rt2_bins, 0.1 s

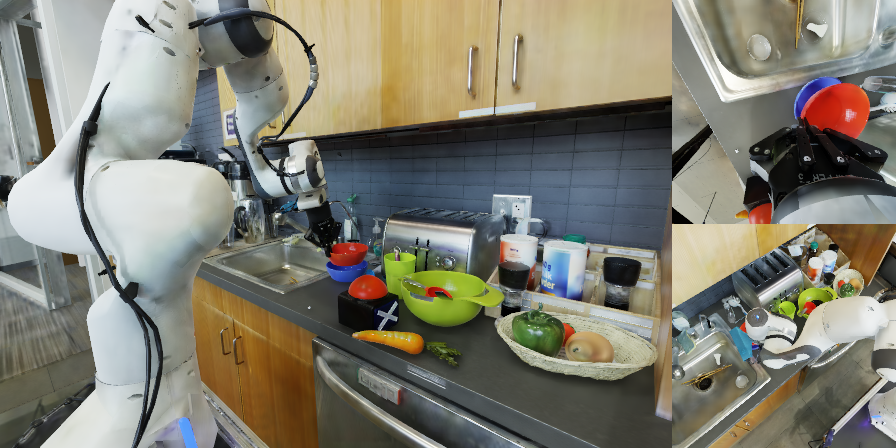R 589 239 101, 21 -6 -98, 95 -24 21, 5. Camera -118 -438 382, 73 66 -19, 67 -74 -4

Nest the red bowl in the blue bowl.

0 128 128 124 128 129 128 255
